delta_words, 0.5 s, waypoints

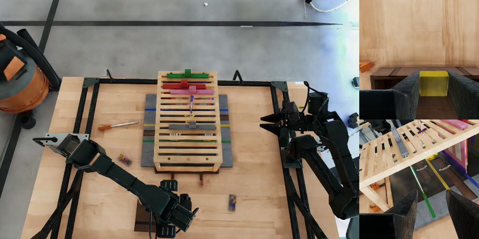R 310 833 363, -91 37 19, 32 31 90, 30. L -31 962 69, 15 99 -1, -5 0 -100, 26. Camera 1047, 0 91 41, 100 0 0

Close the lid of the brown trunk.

R right 0 close 1 L right 3 down 17 tipaway 0 close 4
